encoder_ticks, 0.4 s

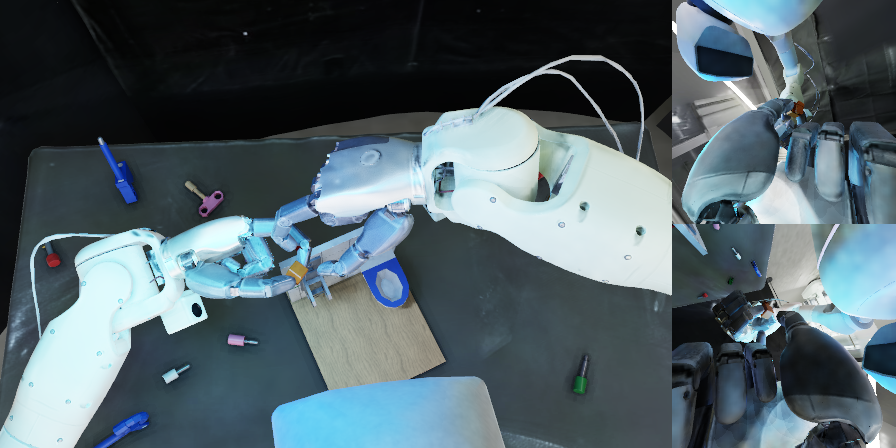R joints 117 -38 -12 98 -62 17 22, 363 69 409, -41 49 -77, -63 -76 -16, 33, tips -43 -75 199, -39 -114 198, -20 -77 98, -1 -80 91, 17 -86 81. L joints 32 -54 63 107 -43 42 5, 351 85 380, -54 -84 8, 82 -54 -18, 13, tips -41 87 192, -42 109 193, -20 75 101, 1 78 94, 18 84 83. Camera 176 51 1037, 33 -2 -94, -6 -100 0
3383,1616,1907,3165,1338,2244,2295,33,-43,-75,199,-39,-114,198,-20,-77,98,-1,-80,91,17,-86,81,2411,1429,2763,3263,1560,2527,2111,13,-41,87,192,-42,109,193,-20,75,101,1,78,94,18,84,83

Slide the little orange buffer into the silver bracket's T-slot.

3375,1620,1909,3176,1331,2236,2280,35,-43,-75,199,-39,-113,198,-20,-77,98,-1,-80,91,17,-86,81,2411,1429,2763,3263,1560,2527,2111,0,-41,87,192,-42,109,193,-20,75,101,0,78,94,18,84,83
